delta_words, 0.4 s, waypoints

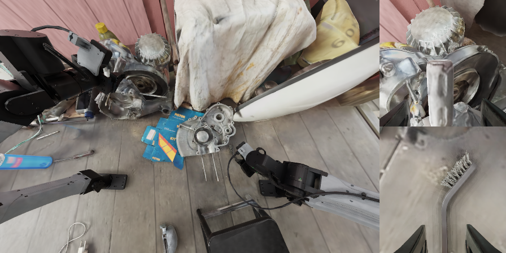R 244 567 30, -24 92 31, 79 0 61, 35. L -276 281 320, 25 47 85, 79 41 -46, 63. Camera 612, -2 94 34, 100 2 0

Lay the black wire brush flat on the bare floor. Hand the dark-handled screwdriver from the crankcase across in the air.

R right 2 down 24 near 1 tipaway 0 close 1 L right 7 down 15 away 21 tipaway 0 close 1
